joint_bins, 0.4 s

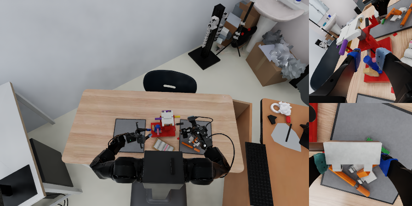R joints 19 39 -30 84 41 -5 -58, 302 -195 84, 33 9 -94, 24 -97 -1, 76. L joints -14 -45 43 74 16 -12 -52, 264 71 161, 35 -92 -18, -77 -17 -61, 24. Camera -111 17 1246, 47 2 -88, 2 -100 -2

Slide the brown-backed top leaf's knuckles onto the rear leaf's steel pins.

94 131 131 181 121 87 127 95 146 122 125 154 141 157 154 64
